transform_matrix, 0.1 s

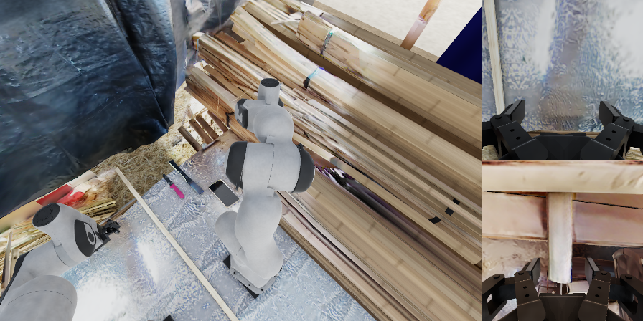R 335 -674 205, 0 0 -100, -100 -3 0, 52. L 400 137 212, 0 0 -100, 0 100 0, 85. Camera -104 -105 1156, 37 -35 -86, -69 -72 0
right matrix: 0.035 -0.999 -0.002 0.335 -0.999 -0.035 0.003 -0.674 -0.003 0.002 -1.000 0.205; gripper: 0.052
left matrix: -1.000 0.003 0.001 0.400 0.003 1.000 -0.002 0.137 -0.001 -0.002 -1.000 0.212; gripper: 0.085

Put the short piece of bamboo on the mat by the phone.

right matrix: 0.034 -0.999 0.000 0.337 -0.999 -0.034 0.004 -0.676 -0.004 0.000 -1.000 0.204
left matrix: -1.000 0.003 0.002 0.400 0.003 1.000 -0.001 0.137 -0.002 -0.001 -1.000 0.212
